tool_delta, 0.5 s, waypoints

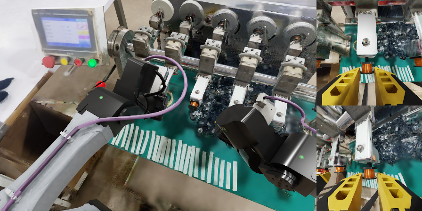R 139 525 265, -7 67 74, 80 48 -36, 25. L -52 527 346, 26 78 57, 92 -1 -40, 24. Camera 754, -7 85 53, 100 9 0

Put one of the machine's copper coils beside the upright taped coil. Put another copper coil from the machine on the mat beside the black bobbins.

R437575479499492467475 L415584508490498514476
